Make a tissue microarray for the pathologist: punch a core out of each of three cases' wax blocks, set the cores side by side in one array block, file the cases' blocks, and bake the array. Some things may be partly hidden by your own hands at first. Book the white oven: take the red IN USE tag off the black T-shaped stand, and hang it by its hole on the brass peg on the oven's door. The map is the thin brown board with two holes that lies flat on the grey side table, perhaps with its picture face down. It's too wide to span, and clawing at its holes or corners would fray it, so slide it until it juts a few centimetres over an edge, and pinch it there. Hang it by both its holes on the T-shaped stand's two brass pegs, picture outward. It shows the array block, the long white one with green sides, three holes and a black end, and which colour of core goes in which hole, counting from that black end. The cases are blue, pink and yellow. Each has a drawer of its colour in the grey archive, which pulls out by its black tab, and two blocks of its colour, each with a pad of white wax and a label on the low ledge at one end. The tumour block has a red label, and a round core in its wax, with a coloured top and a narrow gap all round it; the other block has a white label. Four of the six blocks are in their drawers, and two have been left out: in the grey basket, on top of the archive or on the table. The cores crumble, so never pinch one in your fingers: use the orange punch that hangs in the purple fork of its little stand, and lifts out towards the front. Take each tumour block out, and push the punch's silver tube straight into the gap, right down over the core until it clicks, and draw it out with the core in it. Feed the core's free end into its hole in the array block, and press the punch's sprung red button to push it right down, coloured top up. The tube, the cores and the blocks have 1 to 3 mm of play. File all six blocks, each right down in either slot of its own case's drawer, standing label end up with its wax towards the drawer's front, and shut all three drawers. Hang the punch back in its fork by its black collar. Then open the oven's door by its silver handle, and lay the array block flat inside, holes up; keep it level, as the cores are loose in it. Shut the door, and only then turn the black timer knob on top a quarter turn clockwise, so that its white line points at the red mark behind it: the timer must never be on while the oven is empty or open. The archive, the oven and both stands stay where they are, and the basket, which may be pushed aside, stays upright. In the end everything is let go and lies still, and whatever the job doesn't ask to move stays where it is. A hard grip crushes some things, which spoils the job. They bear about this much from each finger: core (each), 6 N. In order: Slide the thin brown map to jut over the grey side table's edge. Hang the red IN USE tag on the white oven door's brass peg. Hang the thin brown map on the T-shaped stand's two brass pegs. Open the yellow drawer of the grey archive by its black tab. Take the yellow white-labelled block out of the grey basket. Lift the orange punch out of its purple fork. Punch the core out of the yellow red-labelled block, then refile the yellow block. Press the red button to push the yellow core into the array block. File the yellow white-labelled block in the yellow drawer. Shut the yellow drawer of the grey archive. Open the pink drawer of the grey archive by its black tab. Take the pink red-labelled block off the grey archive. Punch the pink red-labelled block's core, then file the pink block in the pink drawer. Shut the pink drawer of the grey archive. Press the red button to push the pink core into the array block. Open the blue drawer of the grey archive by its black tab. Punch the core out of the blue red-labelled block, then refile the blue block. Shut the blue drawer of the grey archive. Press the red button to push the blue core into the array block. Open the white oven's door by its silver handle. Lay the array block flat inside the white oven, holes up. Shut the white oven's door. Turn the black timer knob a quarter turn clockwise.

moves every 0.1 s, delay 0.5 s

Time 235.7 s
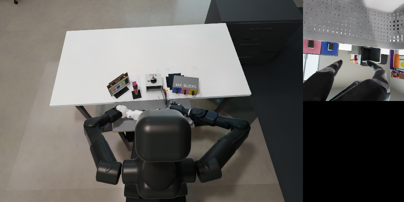C562 R530771387478541589404505473048e613727327 L494787375567538563569500427057e413742334

R508496502499496503500
R505498502
R501498501
R500499501
